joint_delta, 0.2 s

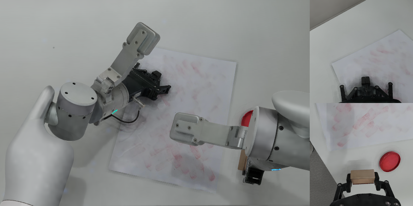R joints 92 29 -105 -88 42 67 35, 491 -109 68, 23 -7 -97, 95 -22 24, 45. L joints -52 8 38 -37 -18 23 -29, 693 63 11, 63 -52 -58, -64 -77 0, 0. Camera 271 59 722, 45 1 -89, 1 -100 0

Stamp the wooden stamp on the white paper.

R374593646410682503212455 L500499501503501503500500
